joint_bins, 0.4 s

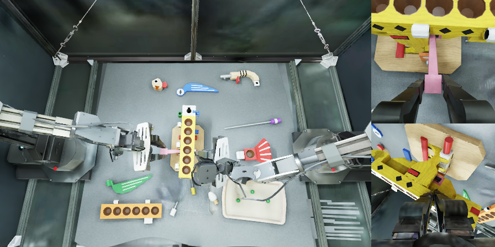R joints 15 5 32 -75 34 64, -14 -7 124, 36 70 -62, -87 0 -50, 0. L joints 0 -9 48 3 22 175, 0 110 88, 0 -49 -87, -100 -2 1, 21. Camera -146 29 828, 32 1 -95, 1 -100 0

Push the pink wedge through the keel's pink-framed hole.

128 128 128 128 128 128 0 130 133 122 121 126 137 0
